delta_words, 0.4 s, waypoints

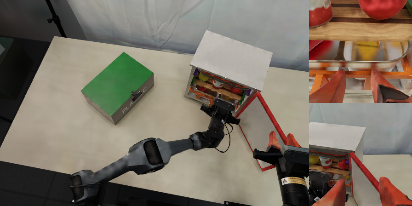R 362 614 181, 19 30 94, 98 -3 -19, 40. L 295 882 406, 38 47 79, 90 -1 -43, 29. Camera 970, 0 90 43, 100 0 0

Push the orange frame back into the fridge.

R right 0 tipaway 0 open 1 L right 7 up 2 away 21 tipaway 2 tipright 1 open 1
